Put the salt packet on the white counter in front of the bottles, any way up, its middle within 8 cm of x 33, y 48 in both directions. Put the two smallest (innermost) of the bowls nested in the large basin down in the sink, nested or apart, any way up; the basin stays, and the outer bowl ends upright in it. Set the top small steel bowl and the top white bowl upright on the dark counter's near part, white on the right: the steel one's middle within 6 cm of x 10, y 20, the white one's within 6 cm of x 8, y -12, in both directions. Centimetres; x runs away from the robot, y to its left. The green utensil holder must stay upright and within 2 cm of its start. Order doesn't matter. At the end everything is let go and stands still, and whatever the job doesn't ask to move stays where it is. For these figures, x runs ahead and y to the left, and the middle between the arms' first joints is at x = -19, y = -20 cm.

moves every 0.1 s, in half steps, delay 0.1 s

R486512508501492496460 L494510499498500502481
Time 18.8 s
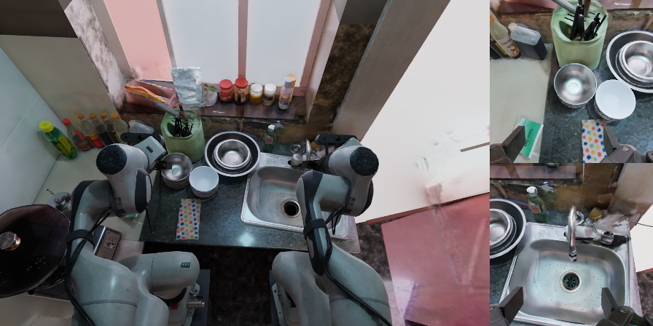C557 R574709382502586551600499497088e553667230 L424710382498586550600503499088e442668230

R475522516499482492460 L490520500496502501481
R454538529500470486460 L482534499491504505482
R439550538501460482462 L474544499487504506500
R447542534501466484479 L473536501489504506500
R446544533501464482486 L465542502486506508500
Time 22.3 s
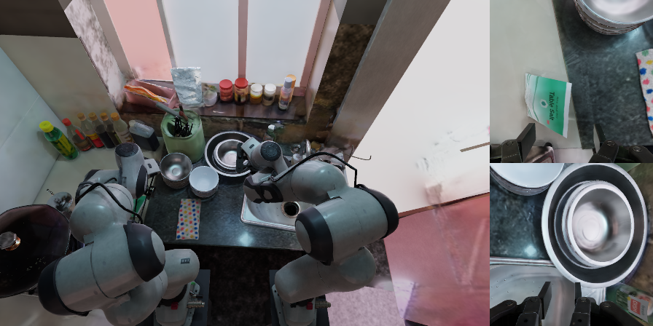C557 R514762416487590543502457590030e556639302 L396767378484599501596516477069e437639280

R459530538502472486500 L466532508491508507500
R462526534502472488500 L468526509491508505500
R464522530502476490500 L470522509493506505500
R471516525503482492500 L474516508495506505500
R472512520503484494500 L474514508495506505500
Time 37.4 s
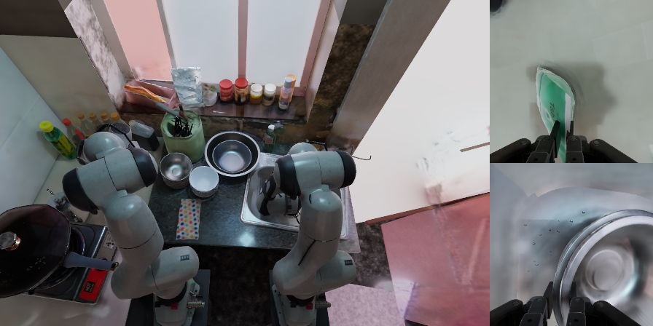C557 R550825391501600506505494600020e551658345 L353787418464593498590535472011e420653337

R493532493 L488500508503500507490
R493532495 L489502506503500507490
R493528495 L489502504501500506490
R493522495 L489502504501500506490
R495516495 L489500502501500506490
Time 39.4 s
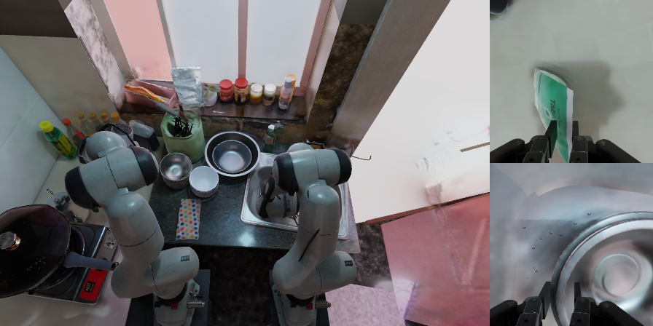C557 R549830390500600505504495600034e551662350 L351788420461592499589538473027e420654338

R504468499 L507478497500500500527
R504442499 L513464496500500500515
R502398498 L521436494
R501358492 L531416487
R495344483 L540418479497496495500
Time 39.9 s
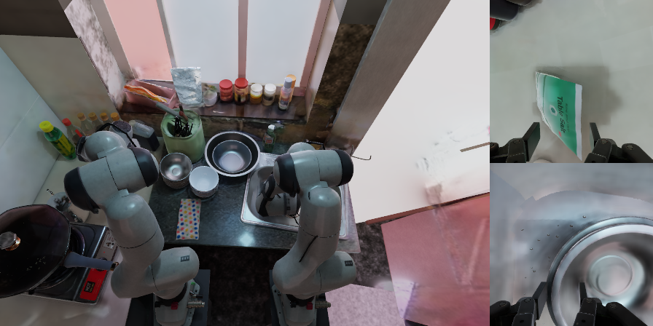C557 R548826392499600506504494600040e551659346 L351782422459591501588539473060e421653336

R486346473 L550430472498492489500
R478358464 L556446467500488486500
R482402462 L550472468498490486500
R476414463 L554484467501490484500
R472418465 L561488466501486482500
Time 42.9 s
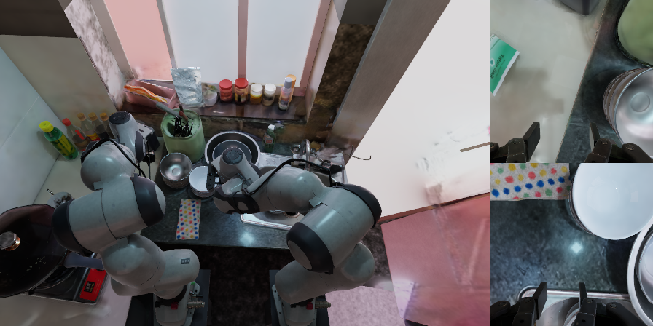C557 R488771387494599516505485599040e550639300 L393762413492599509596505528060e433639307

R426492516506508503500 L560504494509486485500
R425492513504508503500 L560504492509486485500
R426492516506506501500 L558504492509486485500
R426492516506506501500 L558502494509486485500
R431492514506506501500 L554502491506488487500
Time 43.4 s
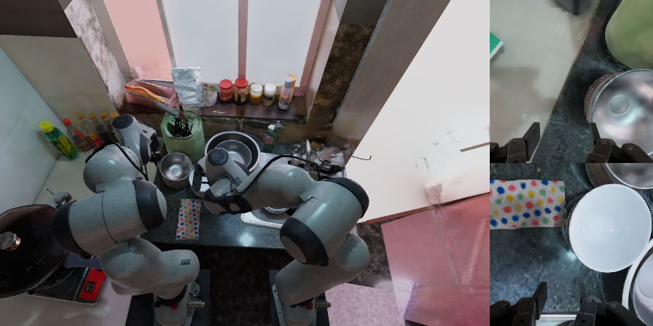C557 R475770388492598519506482598040e546640304 L400763413497599513593498537060e433639305

R447496513504506501500 L546500492506490489500
R457496513504508501500 L540498493506492489500
R465496514502508500500 L538498492506492491500
R467494513502508500500 L536498492506494491500
R470494511504506501500 L534498494506494491500
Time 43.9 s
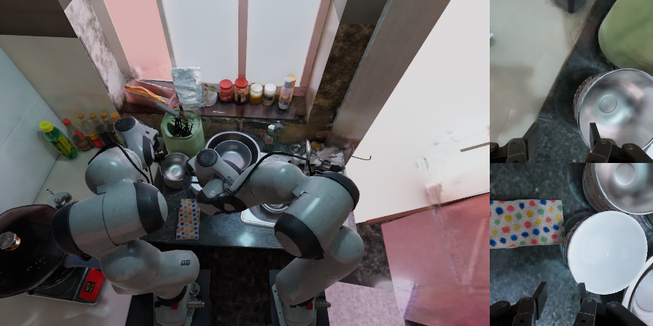C557 R466770389491597521507480598040e543641308 L405763413500599515591494541060e434639304

R472494509504506501500 L534498494504494490500
R474494508504506499500 L532498493503494492500
R474494508502506500500 L532498493503496492500
R478496508502506500500 L532498493503496492500
R484496509502506498500 L528498493503496492500
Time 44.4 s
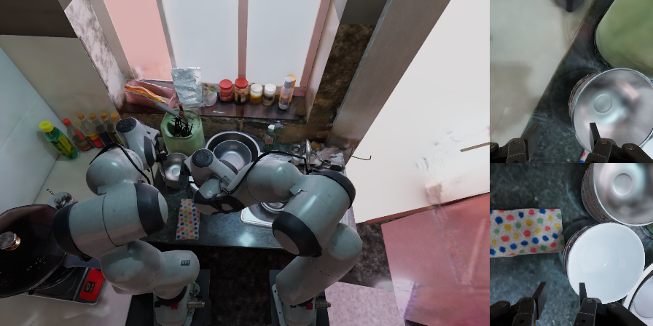C557 R462769389490597522507479598040e542641309 L407764413501599516590492544060e434639304

R490498508502506498500 L526498492503498492500
R492496509502506498500 L524498492503498492500
R495496507502506498500 L522498492503498494500
R495496507502506498500 L521496494505500495500
R495496505500506498500 L517496493
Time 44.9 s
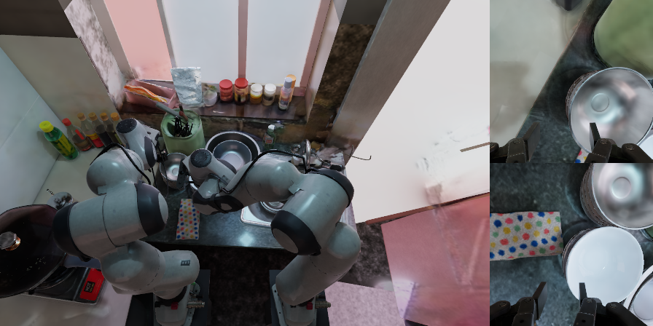C557 R460769390490597522508478597040e542642310 L408764413503599516589490545060e434639303

R499498504 L511496494
R503500505 L503498494
R506500503
R504500501 L494502501
L493502503
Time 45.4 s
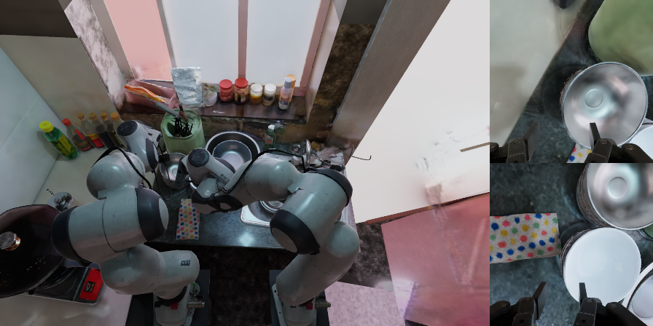C557 R460769390491597523510478597040e541642311 L411763412504598518589488545060e435638301

L493502503
L493502503
L495502503
L497502504
L499502504
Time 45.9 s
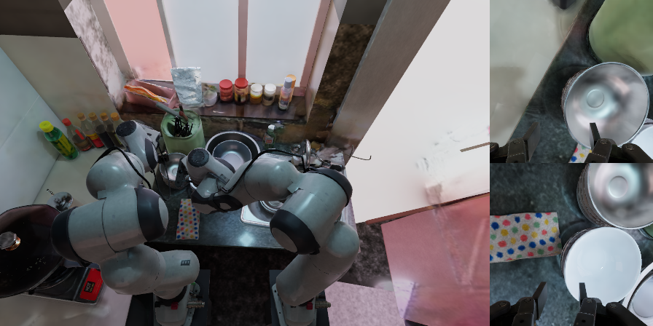C557 R460769390491597522510478597040e541642311 L410763412504598518589488544060e435638301

L501502504
L499502504
L499502504
L499502504
L499502504
R497518504502500502500 L498522510498498500476
R492536509 L499542516496498499476
R490550512504500503500 L499558520496498499478
R485558514 L498564522496500499492
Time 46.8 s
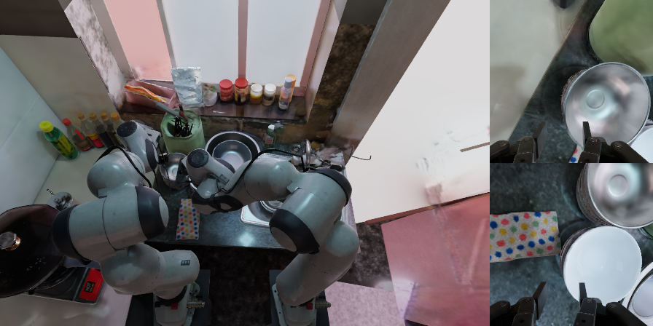C557 R460770391492597523510478597040e541642312 L410765412504598518589488545040e435639303

R483556513501500506500 L498560522
R484546511501500506500 L499548518
R483536513 L501536516
R484526511 L502528513
R486522510 L504522511
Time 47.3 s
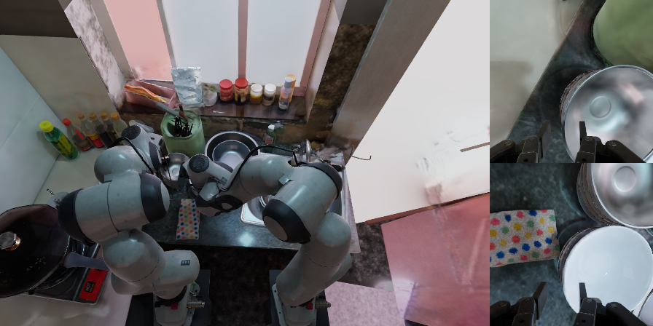C557 R459778392492597524510477597040e538645318 L410775415504599517589488545036e434640312

R486522510 L505520509
R486522510 L505522509
R486524508 L505522509
R488520508 L503518509
R489514506 L503514507
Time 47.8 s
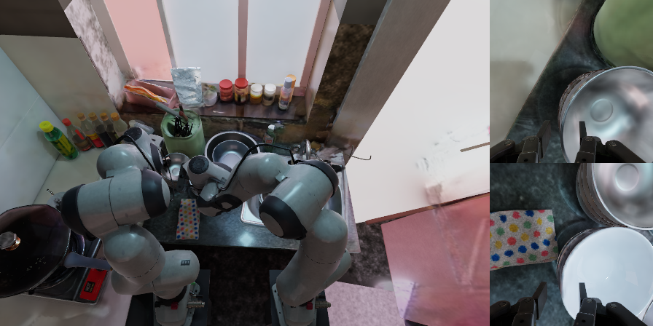C557 R459782393492597524510477597040e536646320 L410778415505599517589488545036e433641315

R489508504 L503508507
R489506504 L503504507
R489504504 L503504507
R493506503 L505504505
R496506501 L503504505
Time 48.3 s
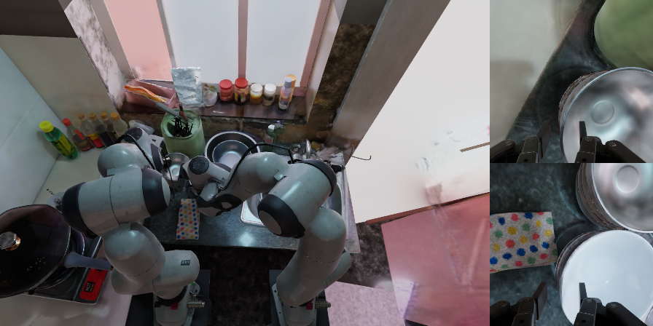C557 R458782394490597524510477597040e535647321 L410779416504599517589488545036e433641316

R498504500 L506504503
L504502503
hold
hold
hold
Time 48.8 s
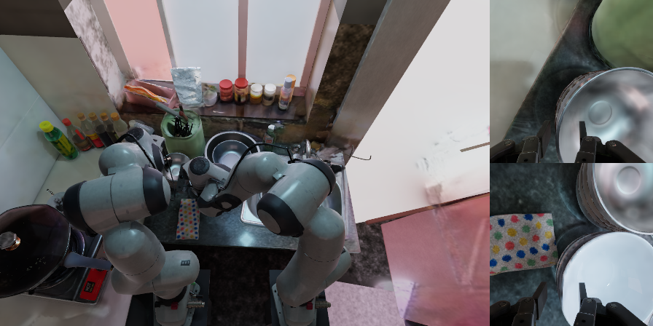C557 R457783394490596524510477597040e535647322 L411779416505599517589488544036e433642317

hold
hold
hold
hold
hold
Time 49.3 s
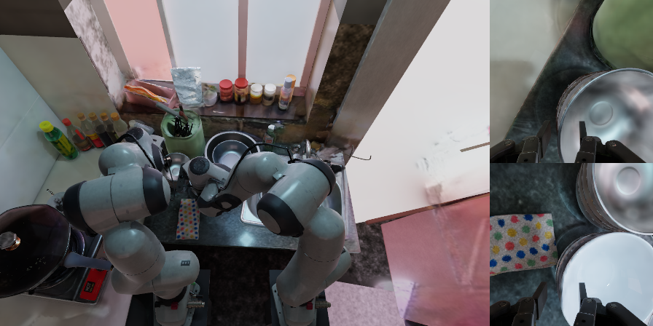C557 R457783394489596524510477597040e535647322 L410779416505599517589488545036e433642317

hold
R502498500500500500460 L500500498500500500464
R502498500500500500460 L500500498500500500464
R502498500500500500463 L500500498500500500465
R502498500500500500480 L500500498500500500479
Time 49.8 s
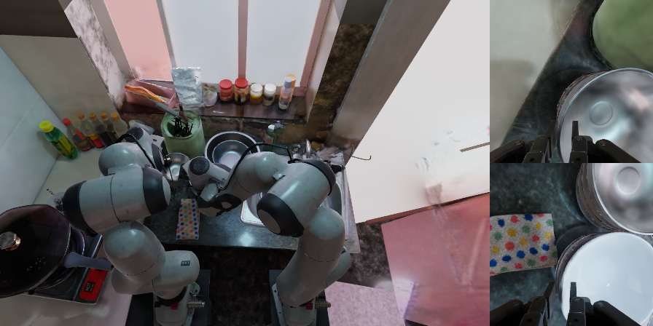C557 R457783394489596524511477597013e535647322 L410779416505599517589488545014e433642317

R502498500500500500495 L500500498500500500493
R500498500500500500494 L502500498500500500493
R500498500500500500494 L502500498500500500493
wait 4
R504476499 L498478498
R507456495 L495456495
R514424492 L489420494
R519394487 L483386491
R523388484 L480376486
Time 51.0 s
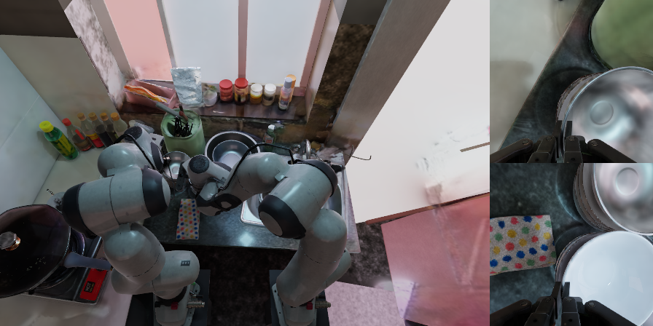C557 R457779394489596525511477597006e536646319 L410776417505598517589488544008e433641315

R525396482 L478380484
R523432482 L481416480
R519466483 L483450481495496503493
R515490484 L485476483495496503493
R512502488 L484488485493496505493
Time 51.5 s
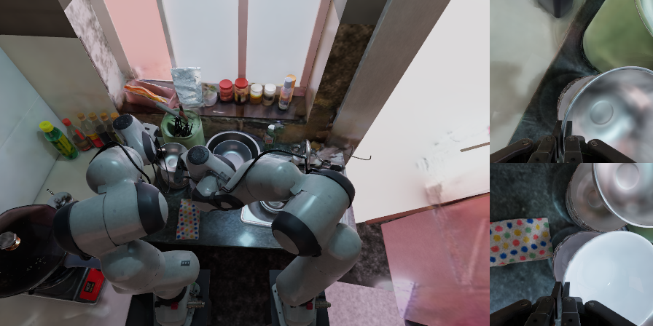C557 R459764393490596526512475596006e542641309 L409761417507598519589486542008e434639304

R510502490 L482490487495494505493
R508500491 L482490487495494505493
R505496493 L485488491497496504493
R505494495 L491488494
R503494496 L496488497
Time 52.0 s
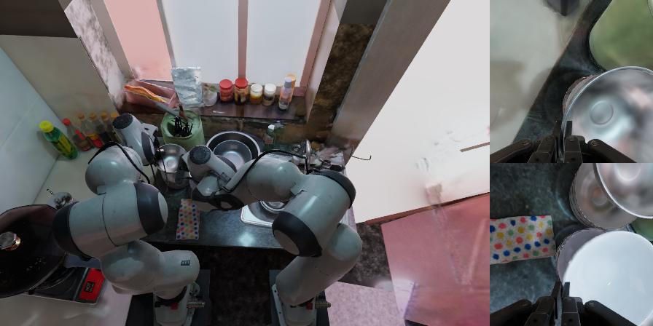C557 R460765392489596524511477597006e542641309 L407760415505599517589488544008e434639304

R503494496 L502492498
R502496498 L504496499
L504500499
L502504498
L500504498
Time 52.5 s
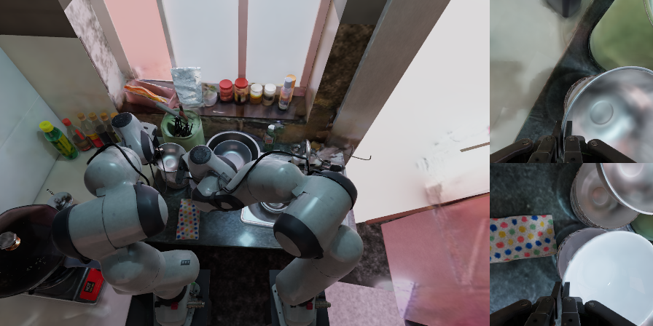C557 R460764392490596524511477597006e543641308 L407759415504598517589489545008e434639303

L500504498
L500504498
L500504498
L500504498
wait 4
R507502481 L489500480500500498493
R515502462500500498494 L482500454499498496493
R524500441501500496494 L472500428
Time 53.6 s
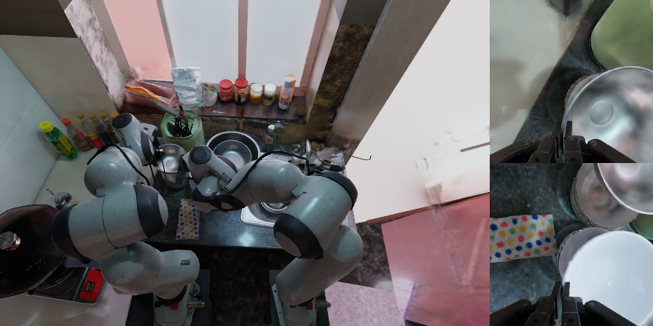C557 R461764391490597524511477597006e543641307 L407760414504599516589489545008e435638302

R529496424 L467496409499500494493
R531492416503502496494 L466494401499502492493
R533496412503504496494 L469496397499504492493
R534500410503506496494 L471500400499504492493
R534504410503506496494 L473506400499504492493
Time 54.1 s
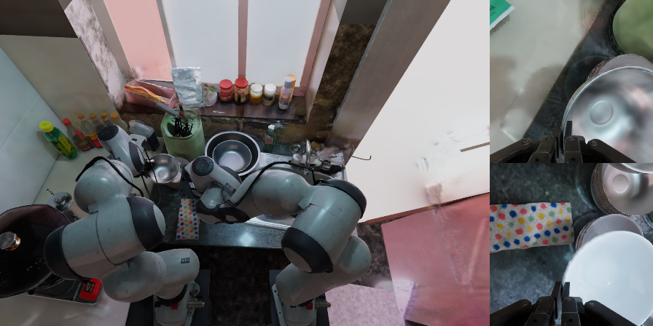C557 R466766380493597523509477597006e546639300 L400761399507599514587487548007e435638293

R533512412503506496494 L474514404499504492493
R533516414503506496494 L474520406499504492493
R531520416503506496494 L473524408499504492493
R528524420502506498494 L475534412500504490493
R524528423502506498494 L476540417502506490493
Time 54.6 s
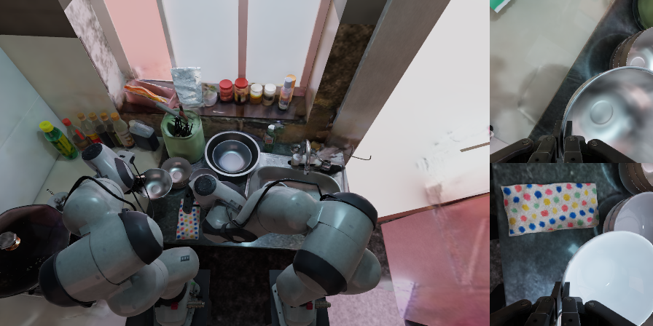C557 R473771365497597523509478597006e550638291 L394766382511599512585485550007e436638284

R521530425504506501494 L475546421502506490493
R518538432504506501494 L479556433501504492493
R515544438506504501494 L479566446503502494493
R514548442506504501494 L479576456503502494493
R507532463506502501494 L482562473
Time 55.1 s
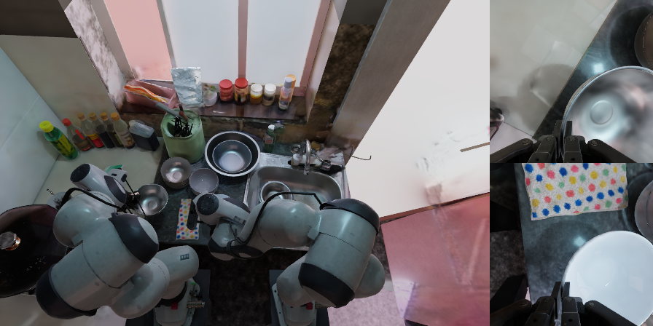C557 R478779352501598522511478597006e551638287 L390775368516598511585481550007e434639282

R502534476506502503494 L483566483
R496534487506500503494 L485564491501502496493
R494538489 L487566496
R492542488 L489562496
R488532490 L488548500
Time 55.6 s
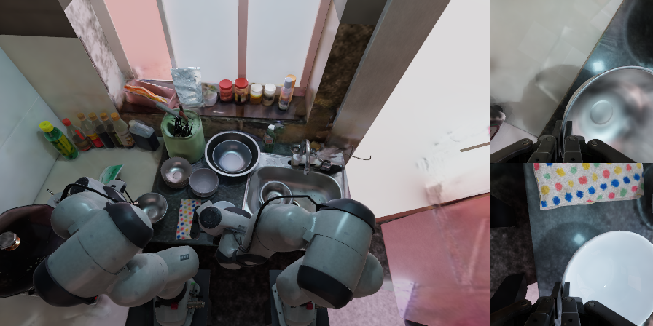C557 R481785347503597524512476596006e549638287 L388785362518598511584479550007e431638288

R485530493 L489542504
R483526495 L490536508
R480524497 L490534510
R481524495 L490532508
R479522494 L488532508
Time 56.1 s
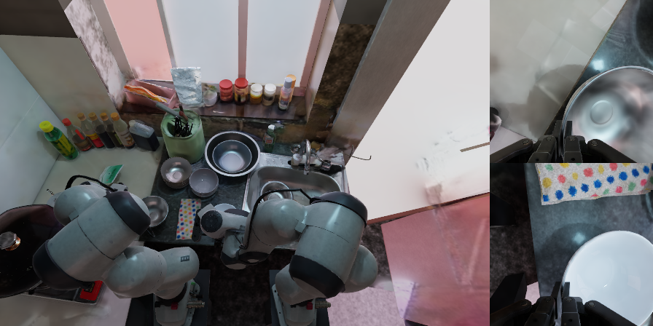C557 R482790346503597524512476596006e546639292 L388791361519598511584478550007e428639294

R476522496 L486532508
R476520496 L486532508
R474516496 L484528507
R472512495 L484522507
R472508497 L482516509
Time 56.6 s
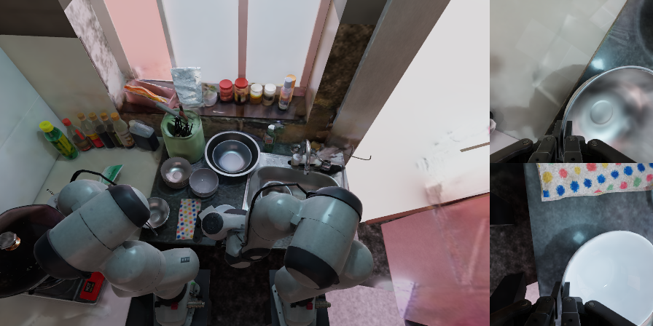C557 R483793346503597524512476596006e545639295 L389794361519597511584478549007e427639299

R472504497 L482512509
R474502498 L482510511
R474502496 L484510509
R478504496 L486510508
R486504498 L491510505
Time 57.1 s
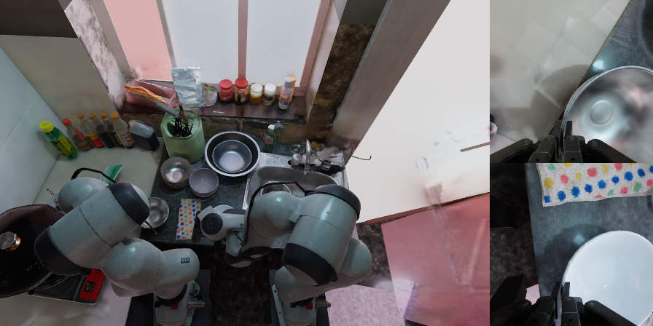C557 R481793346502597525512475596006e544639297 L388795362519597512584478549007e427639301

R492504499 L495506503
hold
hold
hold
R504498501 L502496498
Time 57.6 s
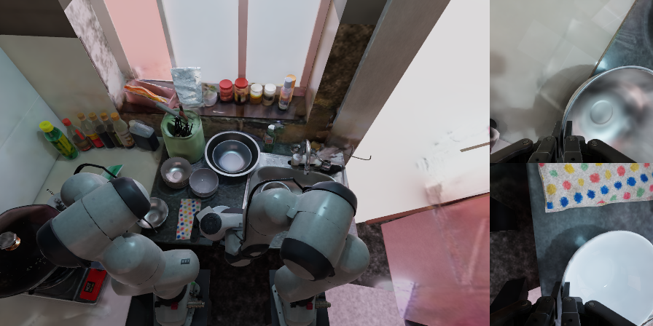C557 R479794345501597524512477596006e543640299 L387796362518598510585479549007e426640304

R504498501 L502496498
R504498501 L502496498
R504498501 L502496498
R504498501 L504496499
R504498501 L504496499
R504498501 L504496499
R504496501502502498540 L504494499500500498540
R504496501502502498540 L504494499500500498540
R504494501502500498540 L504492499500500498540
R504494501500500498540 L504492499500500498540
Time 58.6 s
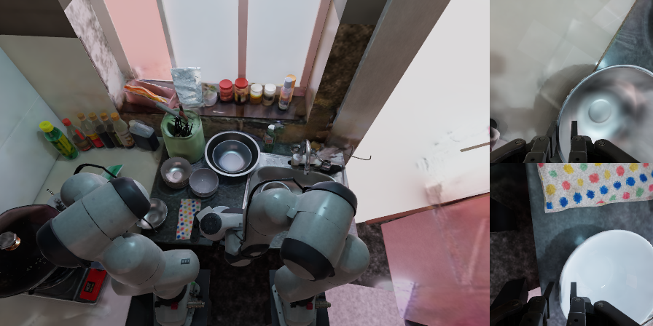C557 R479794346501597524513476596027e543640298 L387796362518598511585479549025e426640303

R505466493500500498540 L499466496500500498540
R507440485500500498540 L493440491500500498540
R517398483501498496527 L488396490498498498534
R529364483505496497513 L483362493500496498522
R543340487 L482338499502494498510
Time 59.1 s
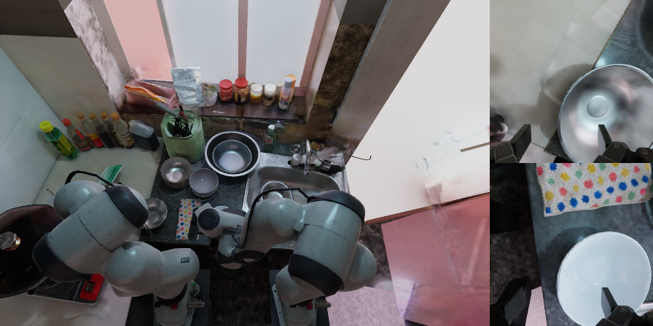C557 R478786346501597523514477596088e548639290 L385789362519598510586478547083e428639295

R552334491 L484328501
R553354489 L486348498
R547382484 L487374496493496503500
R530432477491496503500 L487424492491496505500
R517474472489496502500 L488464490489496504500
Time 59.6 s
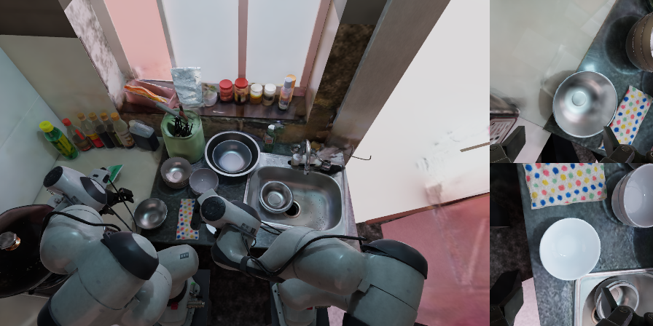C557 R486757349502596529514471595088e571643266 L383761364522596516585474546088e437641271

R505502470486496500500 L490492488487496506500
R501516472486496500500 L490504486485496504500
R497516471486494500500 L490504486485496504500
R495514473486494500500 L490504486487496504500
R496512477488496500500 L490502490489496504500
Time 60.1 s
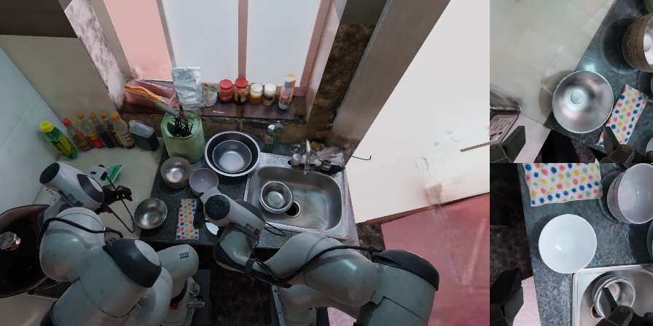C557 R488755348502596529514471595088e575645262 L383758363521597515585474547088e438641269

R495508485490498500500 L489502496491496503500
R495506491494498501500 L490502498494498501500
R496504497 L492504501
L494506501
R498498502 L498506502
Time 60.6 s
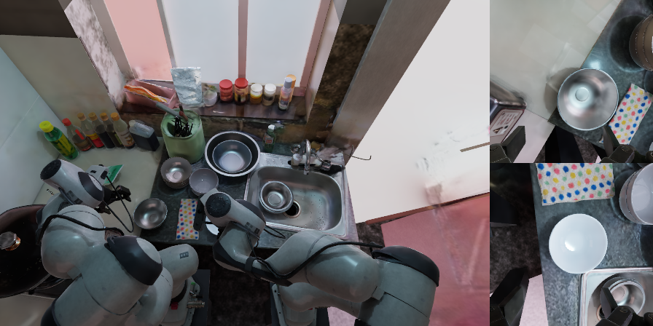C557 R487756345501597524512476596088e576645264 L382758362519597511584478549088e439641270

R495498503
R495496503
R495496503
R497496504 L502496502
R498498502
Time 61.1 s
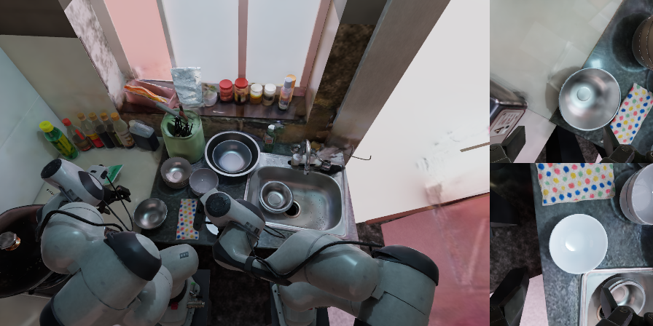C557 R487756345501597524512476596088e576645264 L382759362519598510584478549088e438641272

hold
hold
hold
hold
hold
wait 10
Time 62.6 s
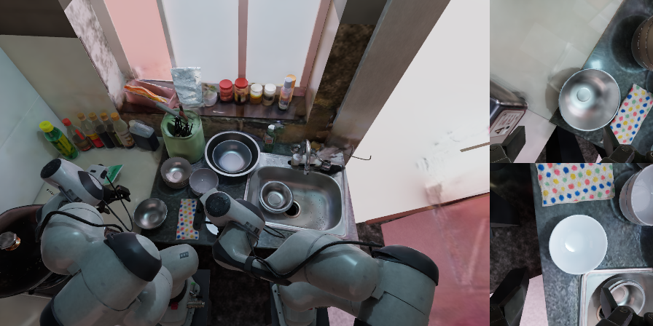C557 R487756345501597524512476596088e575645264 L382758363519598510584478549088e438641271

done
